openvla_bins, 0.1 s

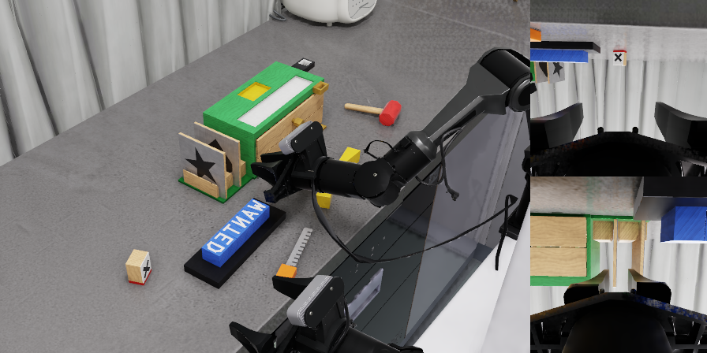R -3 -20 1167, -80 -16 59, -57 53 -63, 22. L -5 177 894, -78 -28 56, -61 52 -59, 89. Camera 806, 0 -78 -63

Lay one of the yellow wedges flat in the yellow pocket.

138 126 132 126 129 124 68 128 128 128 128 128 128 255
